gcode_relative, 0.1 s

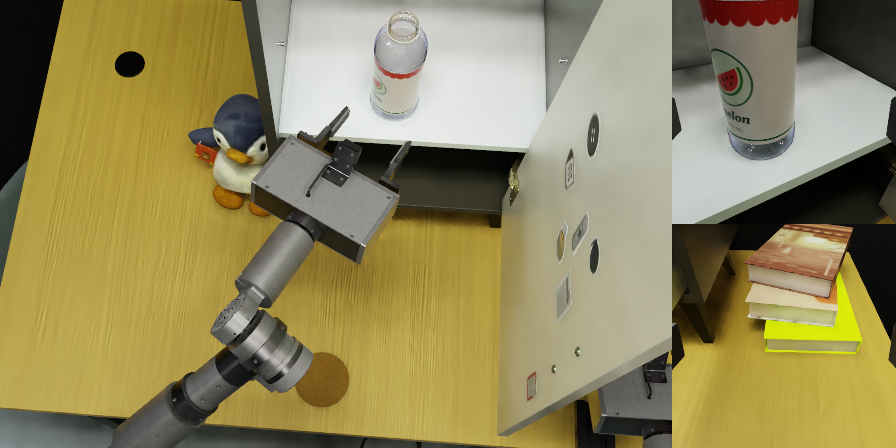R 364 -422 250, 92 1 -38, 1 -100 1, 80. L 531 -45 438, 87 -45 -22, -46 -89 0, 80. Camera 65 -35 1374, 35 3 -94, 8 -100 0

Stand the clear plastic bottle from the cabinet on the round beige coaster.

T2 G91 G1 X3.0 Y2.7 Z0.1 A-0.5 B0.3 C1.0 S79.9
